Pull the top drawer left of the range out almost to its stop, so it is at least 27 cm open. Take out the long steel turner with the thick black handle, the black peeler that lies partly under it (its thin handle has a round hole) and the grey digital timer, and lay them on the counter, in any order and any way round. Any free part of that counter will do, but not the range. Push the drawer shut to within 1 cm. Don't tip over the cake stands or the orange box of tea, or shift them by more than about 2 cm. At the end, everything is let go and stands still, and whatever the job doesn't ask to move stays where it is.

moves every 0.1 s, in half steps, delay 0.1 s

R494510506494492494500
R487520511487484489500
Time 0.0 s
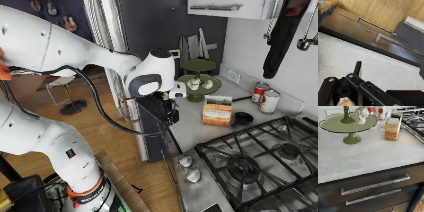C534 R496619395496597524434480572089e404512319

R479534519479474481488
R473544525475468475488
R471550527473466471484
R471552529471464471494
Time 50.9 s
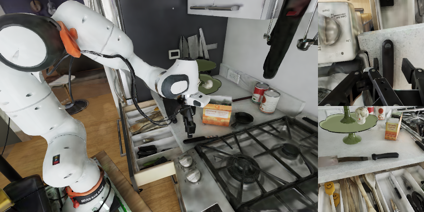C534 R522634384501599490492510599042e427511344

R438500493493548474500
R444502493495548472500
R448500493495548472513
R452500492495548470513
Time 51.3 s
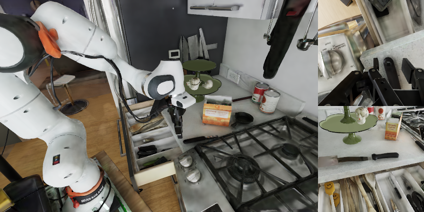C534 R512634383507599487517512598043e417510341

R453498490495548470515
R455498488495548470506
R457498486495548470509
R459496486494548468505
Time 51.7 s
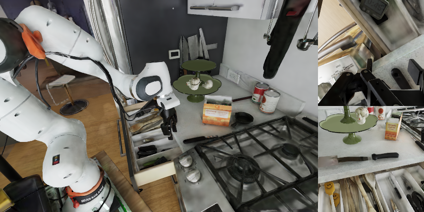C534 R502634383515597482544510589060e406510340

R457498488494548468510
R457500488494548468505
R455522486495546470509
R455542482495542472505
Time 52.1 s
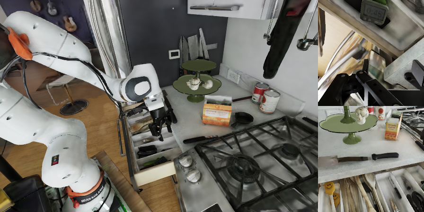C534 R494635382521595476565505576070e398512340

R467566484495530478513
R481582487497518484510
R490590491498508490507
R494592498
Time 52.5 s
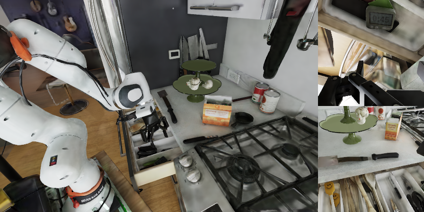C534 R489644380525592471573501568084e396513343

R494588506
R495578512
R495566516
R497554518
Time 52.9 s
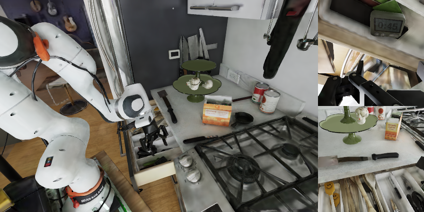C534 R488655377527591469574501567084e404512348

R497540520
R499534522
R501530524
R501528524
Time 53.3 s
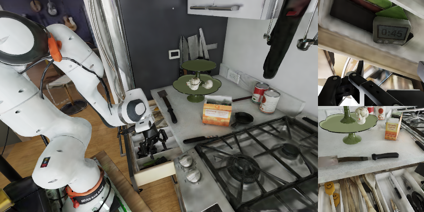C534 R486660376526591468574502567084e410511351

R501528524
R501528526
R501526526506500502500
R503520528506500502500
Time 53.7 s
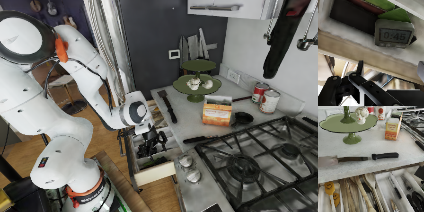C534 R486663376526591468574502567084e414511352

R503516530506500502500
R505510530506500500500
R505508528506498500500
R505506528506498500500
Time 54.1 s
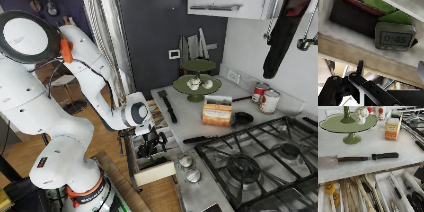C534 R486664376525591468575502566084e417511352

R505506526506498500500
R505506522
R503506516
R500504508
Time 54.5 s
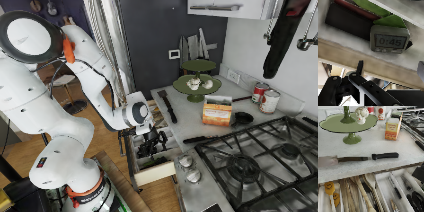C534 R486665379526592470574501567084e419511353

R500502504
hold
hold
hold
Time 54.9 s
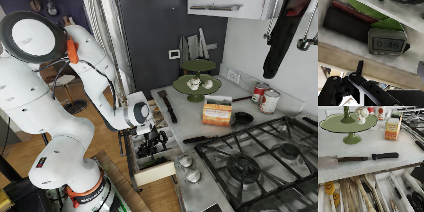C534 R486665380525592471574501567084e421511353

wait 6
R500512498
R500528498
R498544500
R496558504
R497550510502504506500
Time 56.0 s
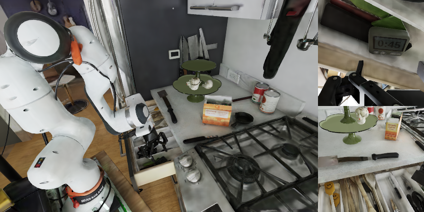C534 R487668378529591470573499569084e424512352

R499550510502506508500
R502546510500506506500
R504538506498504504500
R504536502498504504500
